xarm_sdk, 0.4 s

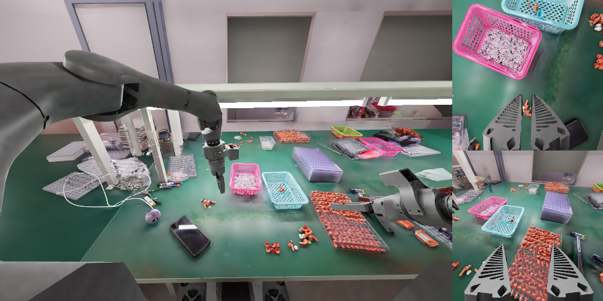R 166 -420 131, 71 18 -68, 25 -97 0, 118. L 301 50 83, 3 -9 -100, -95 -31 0, 24. Base. Camera -242 24 570, 88 0 -47, 0 -100 -1
right.set_servo_cartesian([166.0, -420.4, 131.3, 179.9, -47.0, 14.8])
right.set_gripper_position(839)
left.set_servo_cartesian([300.9, 49.8, 82.7, -179.9, -5.7, -72.3])
left.set_gripper_position(170)
base.move(0.0, 0.0, 0.0)

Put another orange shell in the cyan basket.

right.set_servo_cartesian([165.8, -420.3, 131.0, 179.9, -46.9, 14.8])
left.set_servo_cartesian([293.8, 100.7, 48.0, -179.6, -3.0, -75.0])
left.set_gripper_position(185)
base.move(0.0, 0.1, 0.0)
